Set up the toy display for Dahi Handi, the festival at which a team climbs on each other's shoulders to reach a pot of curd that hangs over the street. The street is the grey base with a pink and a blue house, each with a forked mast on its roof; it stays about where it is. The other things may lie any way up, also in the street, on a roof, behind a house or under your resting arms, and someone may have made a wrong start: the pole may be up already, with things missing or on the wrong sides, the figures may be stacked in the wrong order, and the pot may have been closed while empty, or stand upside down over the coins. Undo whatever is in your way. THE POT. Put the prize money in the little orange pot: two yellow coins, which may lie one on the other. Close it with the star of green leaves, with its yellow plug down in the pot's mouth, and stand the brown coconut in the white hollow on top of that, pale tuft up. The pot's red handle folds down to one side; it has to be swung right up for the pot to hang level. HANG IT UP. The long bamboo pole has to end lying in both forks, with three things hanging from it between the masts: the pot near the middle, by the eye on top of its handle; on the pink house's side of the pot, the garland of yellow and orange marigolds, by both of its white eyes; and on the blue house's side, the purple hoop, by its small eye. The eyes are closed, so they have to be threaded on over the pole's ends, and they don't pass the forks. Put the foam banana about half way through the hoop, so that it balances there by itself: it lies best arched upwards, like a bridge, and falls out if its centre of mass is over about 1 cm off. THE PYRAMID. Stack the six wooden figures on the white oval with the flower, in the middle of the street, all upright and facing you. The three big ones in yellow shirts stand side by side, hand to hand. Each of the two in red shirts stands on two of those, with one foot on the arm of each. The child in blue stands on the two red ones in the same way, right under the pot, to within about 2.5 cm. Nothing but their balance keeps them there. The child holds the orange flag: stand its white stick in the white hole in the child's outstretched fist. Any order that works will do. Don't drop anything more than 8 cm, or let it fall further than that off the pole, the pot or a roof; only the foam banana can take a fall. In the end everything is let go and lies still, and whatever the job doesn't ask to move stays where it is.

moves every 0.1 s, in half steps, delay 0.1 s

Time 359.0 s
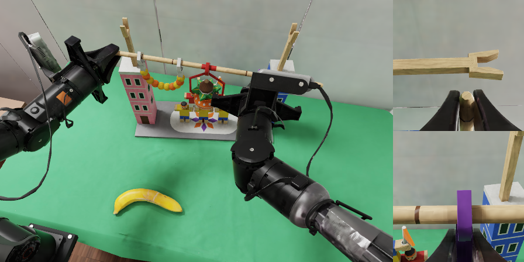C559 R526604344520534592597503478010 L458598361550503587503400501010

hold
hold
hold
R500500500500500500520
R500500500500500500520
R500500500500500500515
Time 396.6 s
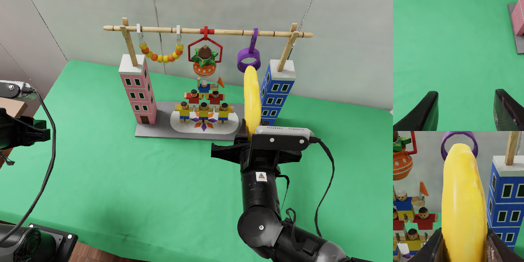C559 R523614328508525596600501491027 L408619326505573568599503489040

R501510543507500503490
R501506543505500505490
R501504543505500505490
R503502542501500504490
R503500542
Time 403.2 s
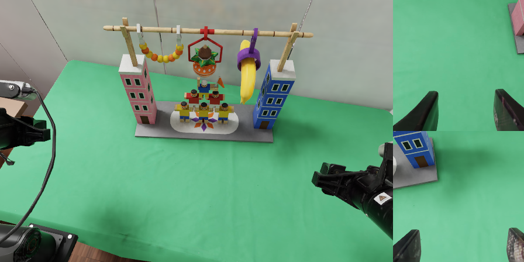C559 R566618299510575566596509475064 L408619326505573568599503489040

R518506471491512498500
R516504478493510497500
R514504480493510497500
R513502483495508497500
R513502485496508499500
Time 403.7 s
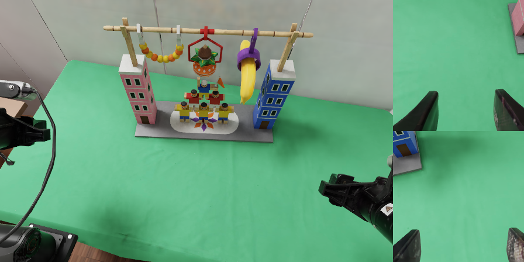C559 R569619294515578561595506469064 L408619326505573568599503489040

R513502485496508499500
R510502490496506499500
R507500494
R506500499
R504500501
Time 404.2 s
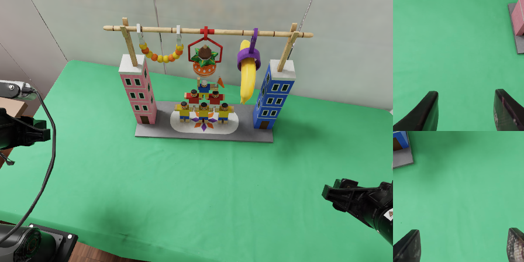C559 R570619292517579559594504467064 L408619326505573568599503489040

R504500501
R504500501
hold
hold
hold
hold
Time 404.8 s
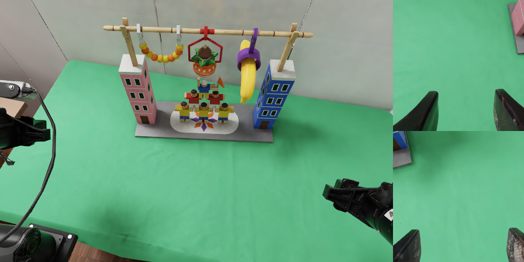C559 R570619292517579559594504466064 L408619326505573568599503489040

hold
hold
hold
hold
hold
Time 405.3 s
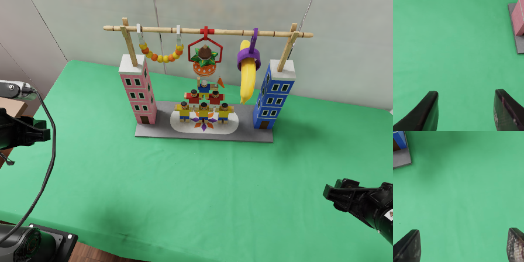C559 R570619292518579559594504466064 L408619326505573568599503489040

hold
hold
hold
hold
hold
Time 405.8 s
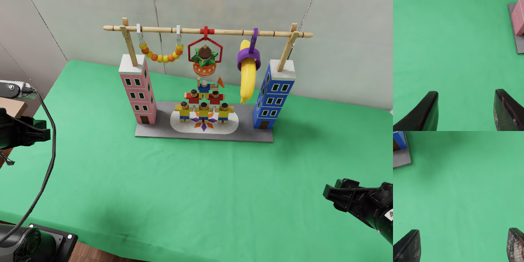C559 R570619292518579559594504466064 L408619326505573568599503489040

done
